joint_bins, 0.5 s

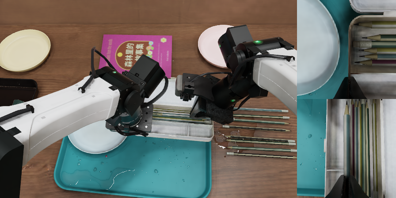R joints 13 102 76 -58 -29 -72, 318 -90 137, -2 50 -87, 100 -5 -5, 6. L joints -35 103 70 -47 -8 -31, 312 61 91, 23 1 -97, -6 -100 -2, 2. Camera 1 -14 729, 52 5 -85, 4 -100 -4

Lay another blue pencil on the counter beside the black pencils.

126 122 124 126 128 128 4 128 128 128 128 128 128 0
